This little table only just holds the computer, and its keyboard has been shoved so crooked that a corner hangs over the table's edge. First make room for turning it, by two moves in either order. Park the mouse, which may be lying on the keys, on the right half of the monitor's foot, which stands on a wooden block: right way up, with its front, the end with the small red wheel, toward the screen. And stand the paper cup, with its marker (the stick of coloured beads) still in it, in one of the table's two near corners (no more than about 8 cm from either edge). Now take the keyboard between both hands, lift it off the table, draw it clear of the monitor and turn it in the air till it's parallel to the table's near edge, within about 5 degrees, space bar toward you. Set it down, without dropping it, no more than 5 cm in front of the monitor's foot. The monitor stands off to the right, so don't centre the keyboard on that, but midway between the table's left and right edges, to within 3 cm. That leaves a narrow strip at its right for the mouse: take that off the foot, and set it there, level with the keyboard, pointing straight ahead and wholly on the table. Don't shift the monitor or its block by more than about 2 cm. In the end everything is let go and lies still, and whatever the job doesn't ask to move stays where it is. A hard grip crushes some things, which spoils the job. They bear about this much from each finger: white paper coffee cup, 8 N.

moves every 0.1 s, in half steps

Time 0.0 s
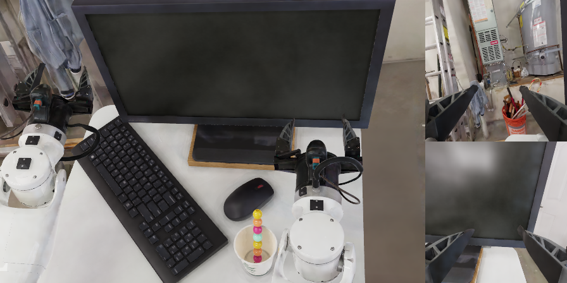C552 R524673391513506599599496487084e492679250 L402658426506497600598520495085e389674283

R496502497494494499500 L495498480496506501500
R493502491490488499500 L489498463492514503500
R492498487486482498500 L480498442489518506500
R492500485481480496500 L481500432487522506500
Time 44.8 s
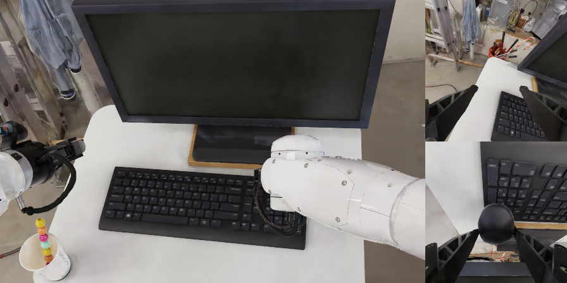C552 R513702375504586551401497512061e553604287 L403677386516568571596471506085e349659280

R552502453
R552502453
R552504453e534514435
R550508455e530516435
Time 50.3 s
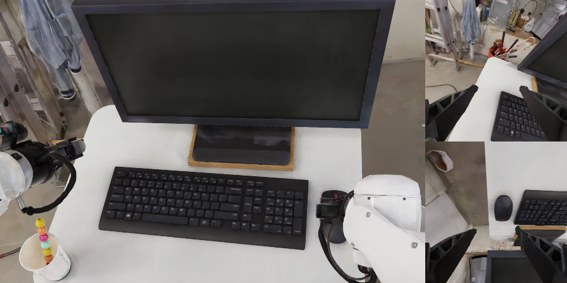C552 R535689349504586551401497513075e565609247 L403677386516568571596471506085e349659280

done
